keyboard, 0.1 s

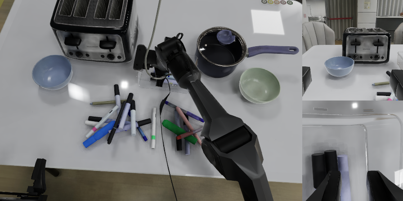R 30 637 427, -9 91 41, 19 -39 90, 26. L -296 499 79, 5 -4 100, 100 5 -5, 88. Camera 692, 0 91 42, 100 0 0

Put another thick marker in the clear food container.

-
